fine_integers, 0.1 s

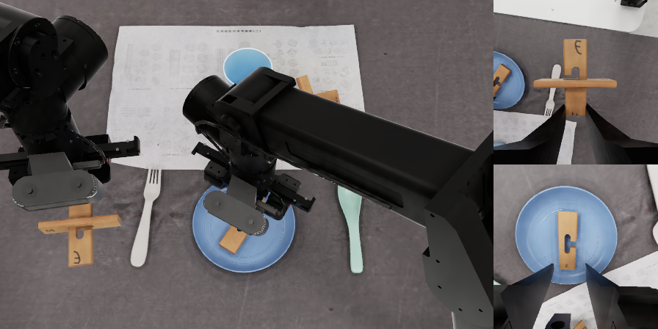R 281 -28 41, 2 0 -100, 51 86 1, 45. L 247 186 140, -14 0 -99, -13 99 2, 27. Camera -7 -15 712, 45 -1 -89, -1 -100 1
28051,-2824,4123,8303,30126,111,4482,24659,18580,14020,1934,-29938,-103,2722

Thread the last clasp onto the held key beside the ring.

27663,-3115,4127,8465,30250,-61,4630,24591,18669,13928,1930,-29895,-219,56
